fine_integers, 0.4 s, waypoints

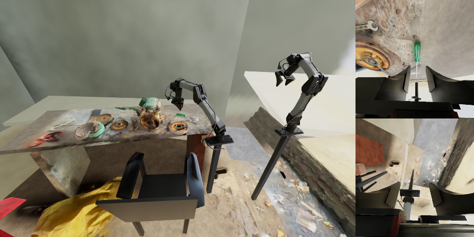R 280 -347 314, 48 3 -88, 4 -100 -1, 87. L 414 533 89, 5 10 -99, 89 -45 0, 45. Camera -780 768 769, 82 -14 -55, -17 -99 0
28003,-34700,31366,-30267,-637,-7729,8700,41403,53326,8863,-26296,-16109,-1477,4451

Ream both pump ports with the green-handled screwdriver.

27992,-34697,31371,-30266,-629,-7728,8700,40886,53192,9116,-26087,-15988,-1079,4524
